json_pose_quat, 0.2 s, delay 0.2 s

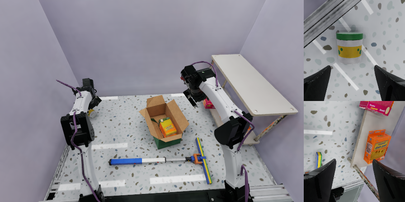R 430 -248 234, 37 -40 -84, 23 -84 50, 66. L 543 444 92, 37 44 -82, 81 -59 5, 81. Camera -89 68 812, 68 -4 -73, -6 -100 0
{"right": {"position": [0.430, -0.248, 0.234], "rotation": [0.236, 0.945, 0.163, 0.157], "gripper": 0.066}, "left": {"position": [0.543, 0.444, 0.092], "rotation": [0.115, -0.847, -0.437, -0.278], "gripper": 0.081}}

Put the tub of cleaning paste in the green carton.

{"right": {"position": [0.430, -0.247, 0.234]}, "left": {"position": [0.541, 0.447, 0.085], "rotation": [0.121, -0.846, -0.440, -0.276], "gripper": 0.082}}
